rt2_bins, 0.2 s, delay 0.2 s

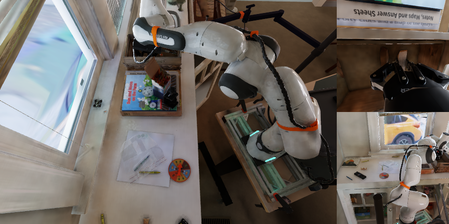R 455 -638 29, 21 -1 -98, 91 -36 20, 26. Camera 555 57 744, -15 -42 -89, -94 33 0

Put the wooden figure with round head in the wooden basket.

0 128 128 128 128 128 128 254
